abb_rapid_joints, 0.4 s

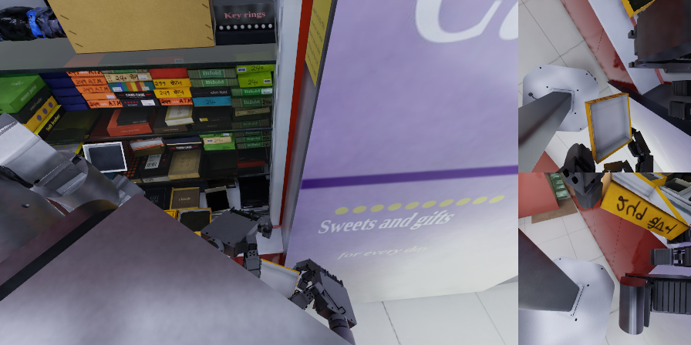R joints -112 108 -148 82 104 34 90, 264 61 136, -45 59 -67, -81 6 58, 90, tips -58 -44 148, -98 -162 147, -56 -154 142, -6 -90 64. L joints -101 -71 -3 126 57 -99 95, 257 202 242, -21 -42 -88, 79 47 -41, 121, tips -60 51 145, -92 187 128, -70 213 122, -11 105 32. Torso joints 235. Base. Head 34 49. Camera 49 36 879, 54 37 -75, 57 -82 0
T_ROB_R: MoveAbsJ [-111.7,108.2,-148.4,82.4,104.0,33.9,90.1], vmax, fine, tool0;
T_ROB_R: g_MoveTo 90.2;
T_ROB_R: Set_thumb [-58.1,-43.7,148.1];
T_ROB_R: Set_index [-97.5,-162.2,147.2];
T_ROB_R: Set_middle [-55.8,-153.6,142.2];
T_ROB_R: Set_ring [-5.6,-89.9,63.6];
T_ROB_L: MoveAbsJ [-101.0,-70.9,-3.4,125.5,57.4,-99.2,95.0], vmax, fine, tool0;
T_ROB_L: g_MoveTo 120.8;
T_ROB_L: Set_thumb [-60.3,50.8,145.5];
T_ROB_L: Set_index [-91.5,186.8,127.7];
T_ROB_L: Set_middle [-69.7,212.7,122.3];
T_ROB_L: Set_ring [-11.0,104.7,32.4];
Set_torso [235.0];
Set_base [0.0,0.0,0.0];
Set_head [34.3,48.8];

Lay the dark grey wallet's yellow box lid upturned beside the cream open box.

T_ROB_R: MoveAbsJ [-108.3,107.7,-149.8,76.4,96.4,26.1,82.0], vmax, fine, tool0;
T_ROB_R: g_MoveTo 88.2;
T_ROB_R: Set_thumb [-58.1,-43.3,148.2];
T_ROB_R: Set_index [-97.3,-161.8,147.2];
T_ROB_R: Set_middle [-55.4,-152.9,142.1];
T_ROB_R: Set_ring [-5.6,-90.0,63.8];
T_ROB_L: g_MoveTo 123.5;
T_ROB_L: Set_thumb [-60.3,51.0,145.4];
T_ROB_L: Set_index [-91.3,186.5,127.8];
T_ROB_L: Set_middle [-69.3,212.0,122.6];
T_ROB_L: Set_ring [-11.1,104.8,32.2];
Set_head [34.2,48.8];
